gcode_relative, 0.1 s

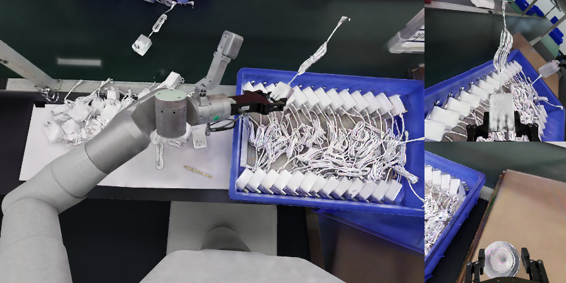R 315 -649 175, 64 30 -71, 43 -90 0, 55. L 408 -95 170, 31 -87 -38, -62 -49 62, 36. Camera 159 37 767, 23 2 -97, 4 -100 -1

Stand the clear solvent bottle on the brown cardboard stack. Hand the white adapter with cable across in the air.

T1 G91 G1 X-1.0 Y-0.5 Z0.6 A-0.1 B0.0 C-0.1 S56.3
T2 G91 G1 X0.0 Y0.0 Z0.0 A0.0 B0.0 C0.0 S0.0
